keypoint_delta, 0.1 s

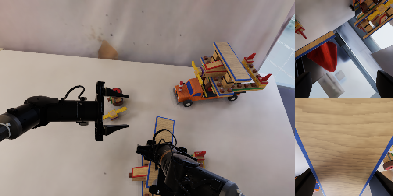R 45 567 238, -9 81 58, -97 -21 14, 63. L -69 482 322, 92 34 22, 3 -60 80, 81. Camera 733, 0 79 61, 100 0 0

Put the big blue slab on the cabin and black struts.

R494503487476494499553522481 L500500500500497503500502496
